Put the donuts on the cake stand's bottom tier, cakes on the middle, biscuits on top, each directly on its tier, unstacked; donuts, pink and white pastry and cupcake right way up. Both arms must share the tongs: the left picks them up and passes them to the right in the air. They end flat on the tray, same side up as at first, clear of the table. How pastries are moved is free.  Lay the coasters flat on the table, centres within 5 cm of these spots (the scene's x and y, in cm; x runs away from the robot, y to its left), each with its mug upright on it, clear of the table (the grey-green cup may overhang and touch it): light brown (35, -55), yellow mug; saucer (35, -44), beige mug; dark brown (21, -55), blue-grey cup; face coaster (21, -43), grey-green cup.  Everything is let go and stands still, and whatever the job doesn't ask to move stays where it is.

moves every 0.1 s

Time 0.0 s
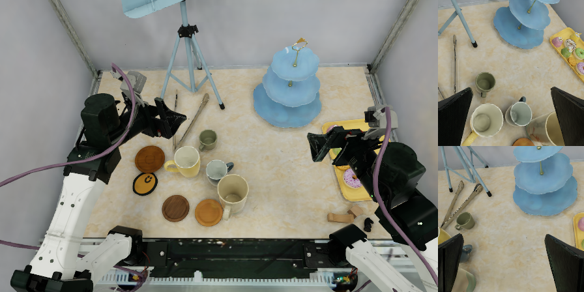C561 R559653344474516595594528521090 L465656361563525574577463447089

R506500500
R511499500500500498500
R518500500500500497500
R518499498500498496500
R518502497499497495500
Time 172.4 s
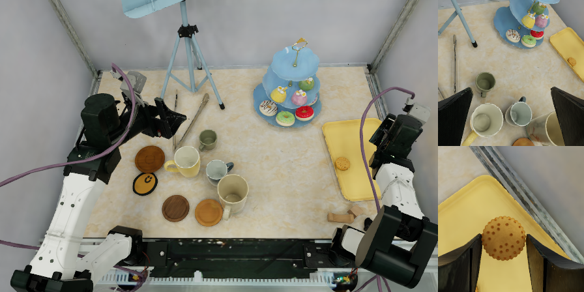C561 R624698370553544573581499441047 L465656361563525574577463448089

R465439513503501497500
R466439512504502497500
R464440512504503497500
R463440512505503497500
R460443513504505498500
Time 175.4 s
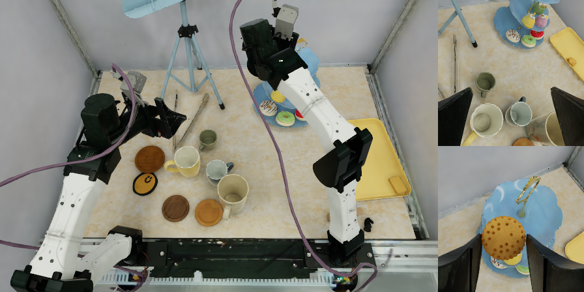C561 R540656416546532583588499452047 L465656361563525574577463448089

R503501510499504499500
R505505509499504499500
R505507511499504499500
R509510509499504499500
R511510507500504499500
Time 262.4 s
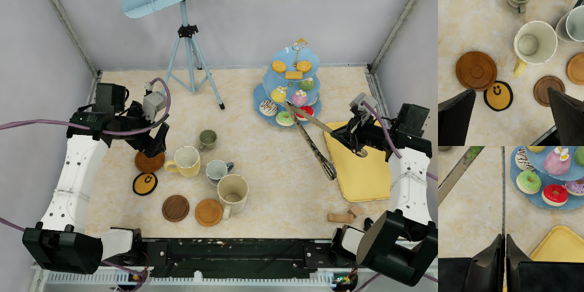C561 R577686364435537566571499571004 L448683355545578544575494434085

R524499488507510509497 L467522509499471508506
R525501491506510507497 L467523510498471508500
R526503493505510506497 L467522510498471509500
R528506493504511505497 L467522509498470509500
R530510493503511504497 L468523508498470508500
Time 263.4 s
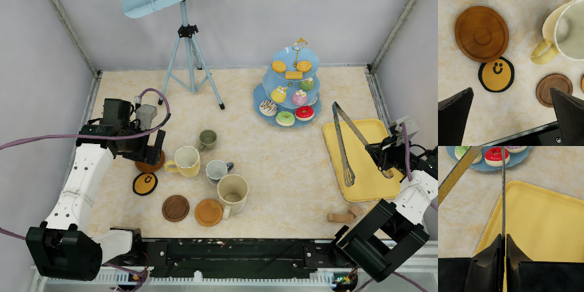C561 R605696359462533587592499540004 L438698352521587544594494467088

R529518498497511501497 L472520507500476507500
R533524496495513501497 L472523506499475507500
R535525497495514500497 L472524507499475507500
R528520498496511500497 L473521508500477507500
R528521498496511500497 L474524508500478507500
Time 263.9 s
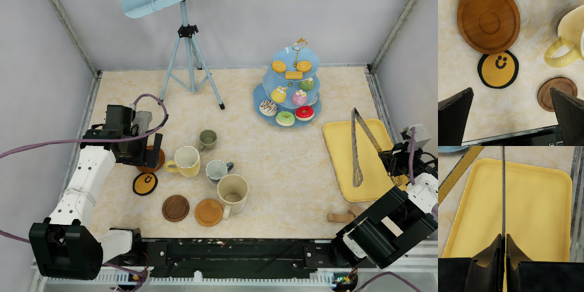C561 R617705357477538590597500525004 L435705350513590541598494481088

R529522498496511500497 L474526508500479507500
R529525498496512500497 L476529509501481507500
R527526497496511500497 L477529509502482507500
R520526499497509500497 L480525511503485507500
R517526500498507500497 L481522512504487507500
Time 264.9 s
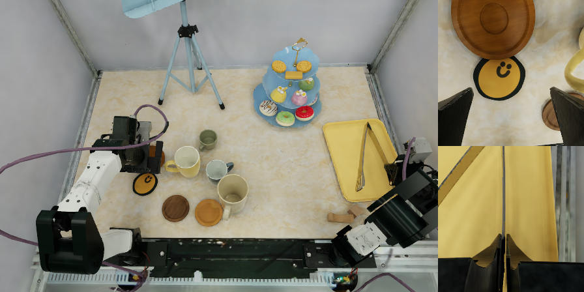C561 R629723356492545589600500509004 L433719350510591539599494490088

R500509502 L482513508503489506500
R499510501 L482510508503489506500
R499508501 L481506508503489507500
R499507501 L481505508503489507500
R498509501 L481506506503489507500
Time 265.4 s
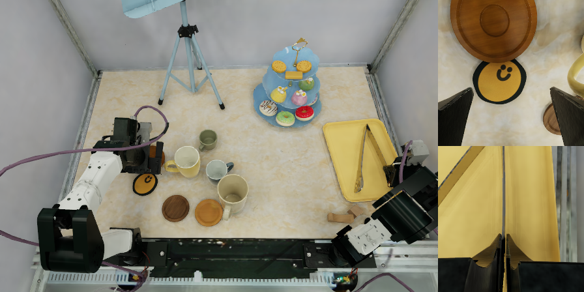C561 R630726356492544589600500509004 L433720351509591540599494490088

R498509501 L482506506503489507500
R498509501 L482506506502489507500
R497508500 L482505506502489507500
R495508499 L482505506502489507500
R493507498499500504497 L482505506503489507500
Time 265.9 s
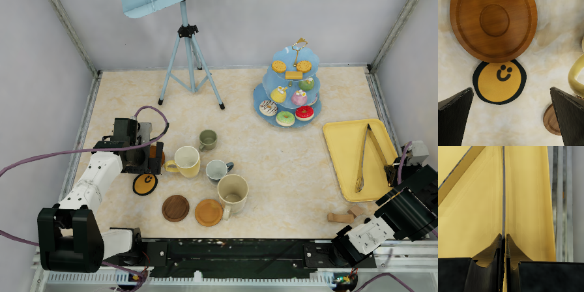C561 R631727357493543590600497509004 L433721351509591540599494491088

R493507498499500504497 L482504506503489507500
R493508497498500504497 L483504506502490506500
R493508497498500504497 L484503505502491506500
R492508497498500504497 L484503505502491506500
R492508497498500505497 L485503505502492506500
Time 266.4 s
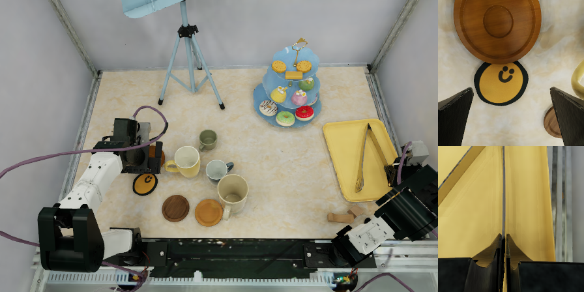C561 R631727357494542590600497509004 L433721351508591540600495493088

R492508497498500504497 L486503505502492506500
R492508497498500505497 L486503504502492506500
R492508497498500505497 L486503504502492506500
R492508497498500505497 L486503504502492506500
R492508497498500505497 L486503504502492506500
R492508497498500505497 L486503504502493506500
R492508497498500505497 L486503504502493505500
R492507497498499504497 L486503504502493505500
R492507497498499504497 L486503504502493506500
R492507497498499504497 L486503504502493506500
R492507497498499504497 L486503504502493506500
R492507497498499504497 L486503504502493506500
R492507497498499504497 L486503504502493506500
R492507497498499504497 L486503503501493506500
R492507497498499504497 L487503503501493506500
R492507497498499504497 L487503503502493506500
R492507497498499504497 L487503503502493506500
R492504498498499504497 L487503503501493506500
R492501499498499504497 L487503503501493505500
R492499502498499504497 L487503504502493505500
R492498505498500504497 L487503504502493505500
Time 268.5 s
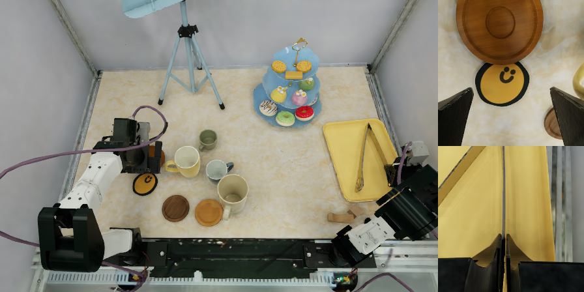C561 R631727357494542591600497508004 L432721351507591541600495494088

R493497505498500504497 L486503504502493506500
R495498507498500503497 L486503503501493506500
R499497509 L486503503501493506500
R501496510 L486503503501493506500
R503497509 L486503503501493506500
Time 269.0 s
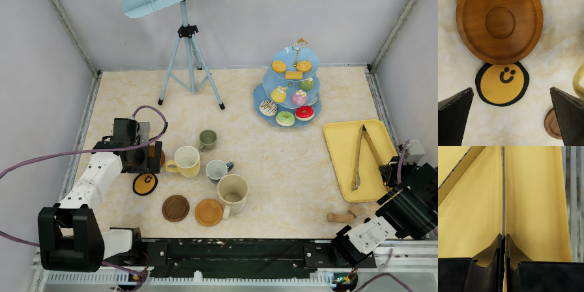C561 R628729358491545589600504508004 L432721351507591541600495494088

R505498508502500497497 L486503503502493506500
R506499507502500496497 L486503503502493506500
R505498507501500496497 L486503503502493506500
R504497505501500496497 L487503503501493506500
R503496505500500497497 L487503503502493506500
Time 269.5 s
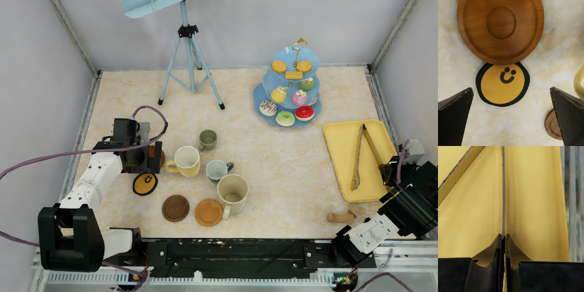C561 R628730359491544590600503509004 L432721351507591541600495494088

R503497504500500497497 L488502503501493505500
R503496504500500497497 L489502503501494505500
R503496504500500497497 L489501503501494504500
R503496504500500497497 L490501503501495504500
R503496504500500497497 L490501503501495504500
R503496504500500497497 L490501503501495504500
R503496504 L490501503501495504500
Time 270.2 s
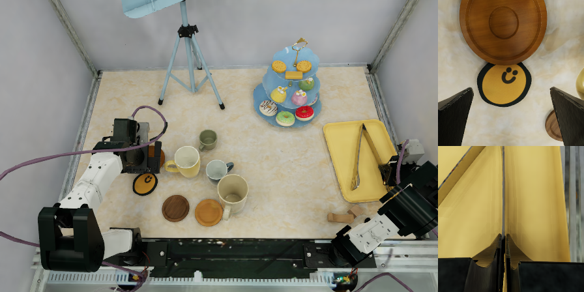C561 R628730359491544590600503509004 L431721352506591541600496495088

R504497503 L490501503501495504500
R504497502 L491501503501495504500
R504496502 L493501502501496503500
R504497502 L496501501501498502500
R504497502 L497501500
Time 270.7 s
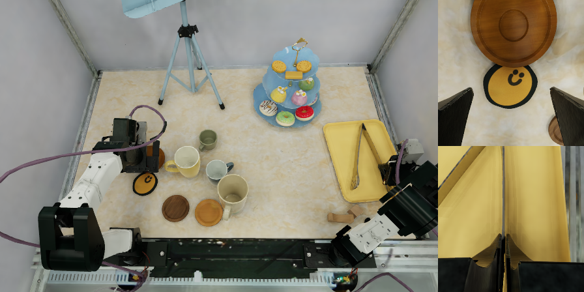C561 R628730359491544589600502509004 L429722352501591542600499499088

R504497502 L498501500
R504497502
R504497502
R504497501
R504497501
R504497501
R504497501
R504497501
R504497501
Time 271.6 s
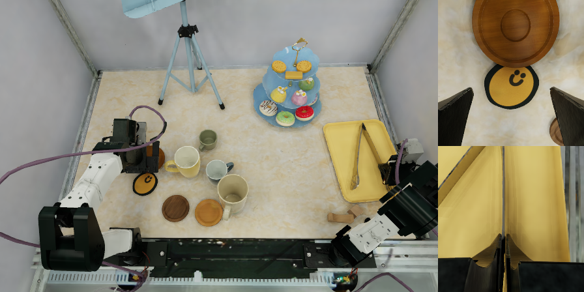C561 R628730359491544589600502509004 L429722352501591542600500499088

R503497501
R503497501
R501497500
R501497500
R501498500
R501498500501500499527 L501506501500502500500
R501498500501500499527 L501511503500504500500
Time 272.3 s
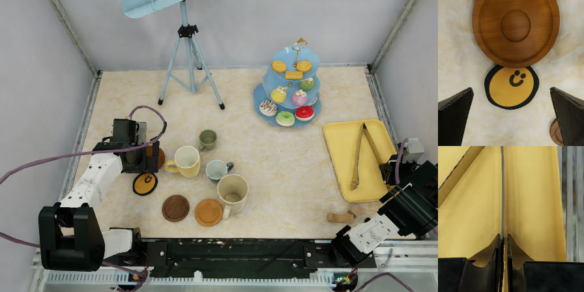C561 R629730359492545589600501508017 L429722352500591542600500499088

R500487501501500499523 L501517505500506500500
R499477501 L502520507500508500500
R499464502 L502521508500508500500
R499456503503498500500 L504520507501507499500
R496453502502498501500 L504516507501506499500
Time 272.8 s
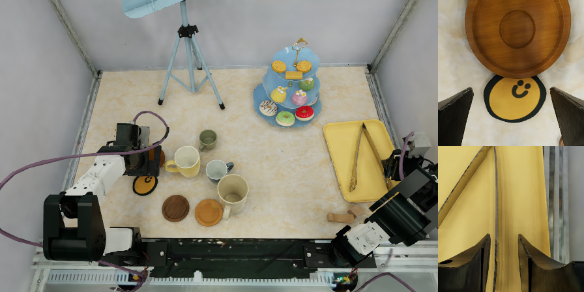C561 R631720360495544589600498507029 L428730353501591541600501495088

R491455499501498503500 L504513506501505499500
R490463498500498504500 L504509506501504499500
R482466497498498504500 L504510504501504498500
R476467496496498505500 L504512503501504498500
R469469496495499504519 L504510502500503498500
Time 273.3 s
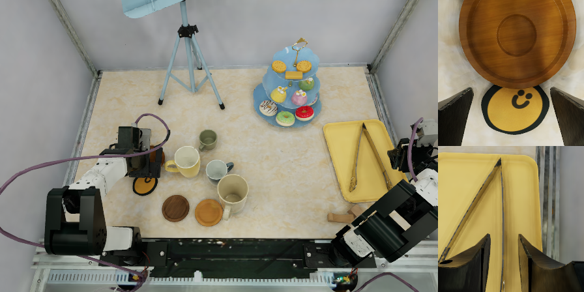C561 R628705360495546589600497507032 L428734354501591542600501494088

R468470495495499503519 L504506502500503499500
R469478494494500503532 L504503502500503499500
R471485493493500504520 L504503500499503499500
R474487494493501504531 L504503499499503499500
R476486495494501504518 L504503499499503499500
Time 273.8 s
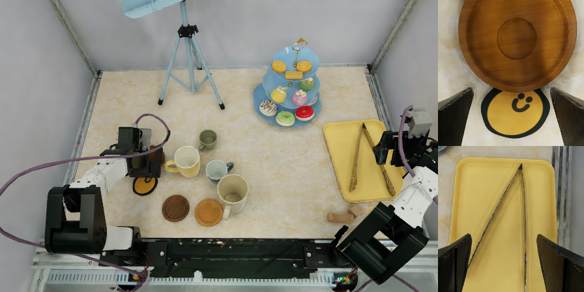C561 R617696359494552585600498508077 L428734355502590543600501494088

R478483495495500503518 L504503499499503499500
R481481495496500502507 L504503499499503499500
R483482495497500502505 L504503499499503499500
R484483495497500502500 L504503499499503499500
R486482496 L504503499499503499500
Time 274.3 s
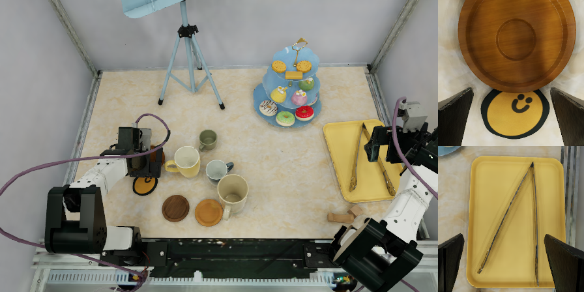C561 R610690357494557582600499508089 L428734355502590543600501493088

R488481497 L503503498498503499500
R491485499 L503503498
R493486499 L502503497
R494487500 L502503497
R496487501 L502503497
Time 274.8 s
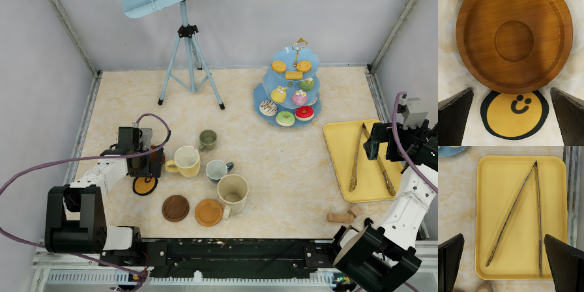C561 R608685355494559581600500507089 L429734355503590544600501492088

R496486503 L502503497
R497487503 L502503497
R497488503 L502503497
R497488503 L501503497
R497488503 L501503497
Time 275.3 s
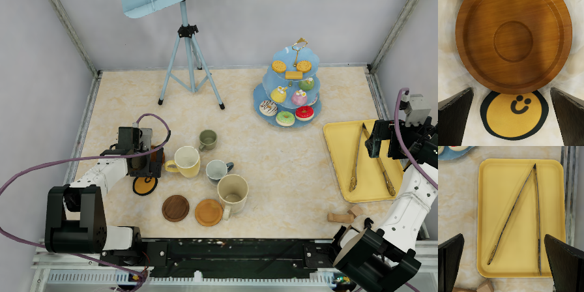C561 R608682355495559581600500507089 L429734355503590544600501492088

R498489504 L501503497
R498491504 L501503497
R498495504 L501503496
R498498504 L501503496
R498497504 L501503496
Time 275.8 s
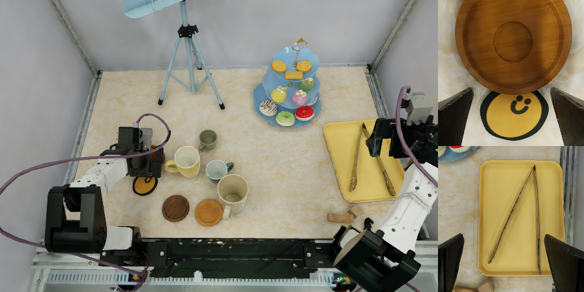C561 R608680355495559581600499507089 L429734355503590544600501491088

R499497505 L501503496
R499497505 L501503496
R499497505 L501503497
R499496505 L501503496
R499496505 L501503496
R499496505 L501503497
R499496505 L501503496
R499496505 L501503496
R499496505 L501503496
R498496504 L501503496
R498496504 L501503496
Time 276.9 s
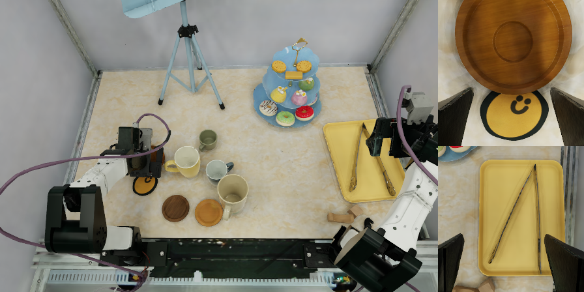C561 R608680355494559581600500507089 L429734355503590544600501491088

R498496504 L501503496
R498496503 L501503497
R498496504 L501503496
R498496504 L501503496
R498496503 L501503496
R498496503 L501503497
R498496503 L501503496
R498496503 L501503496
R498496504 L501503496
R498496503 L501503496
R499497503 L501503493
R500497503 L501503490
R500497503 L500503486
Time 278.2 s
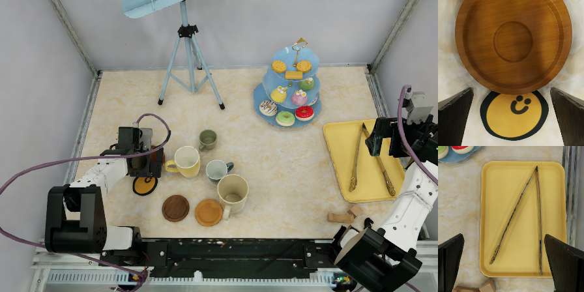C561 R607680355493558581600501507089 L429734355503590544600501491088

R500497503 L500503482
R500497502 L500503481
R500498502 L499503480496500500500
R500498502 L498503480496500500500
R500498502 L498503480496500500500
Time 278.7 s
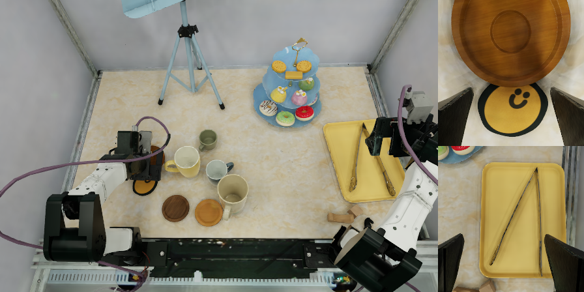C561 R607680356493558581600501508089 L429734353504589545600500491088

R500499502 L498503479496500500500
R500499502 L498503479496500500500
L498502480495499501500
L498503483495499501500
L498502486495499501500
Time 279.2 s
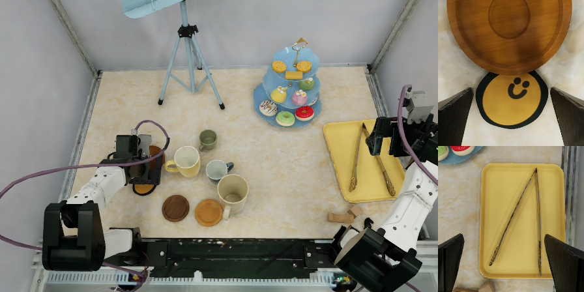C561 R608680356493558581600501508089 L429734349504589545600500491088

L498502488496499501500
L498502488496499501500
L498502488496499501500
L498502489496499501500
L498502489496499501500
